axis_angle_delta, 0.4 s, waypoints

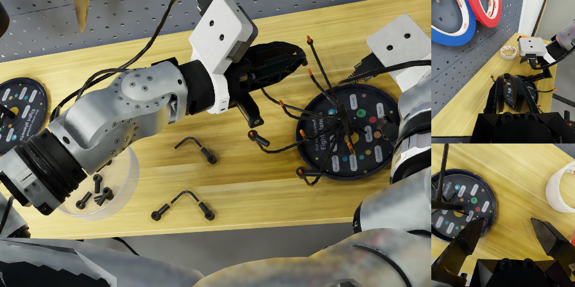R 332 -162 16, 42 24 -87, 59 -80 7, 82. L 333 -40 130, 55 -70 -46, -79 -62 -1, 10. Camera -15 -215 697, 37 37 -85, 15 -93 -33

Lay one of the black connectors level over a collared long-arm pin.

right position: -0.2 -0.2 -0.2; rotation: -0.59 0.65 -0.48 1.0; gripper: 8.2
left position: -0.2 0.0 -1.0; rotation: 0.59 0.45 -0.67 0.8; gripper: 0.3
